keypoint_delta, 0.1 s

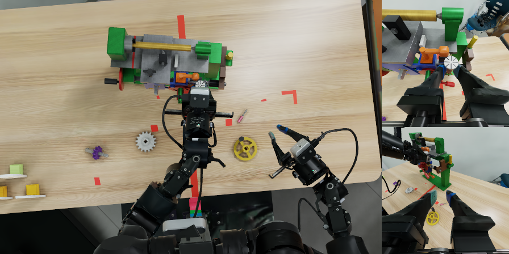R 207 1246 95, -61 26 75, 78 2 63, 19. L 22 1248 205, 5 50 87, 100 0 -6, 15. Camera 1470, 0 100 8, 100 0 0

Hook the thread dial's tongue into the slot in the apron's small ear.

R500500500497500497504500503 L500500500485500501514500499
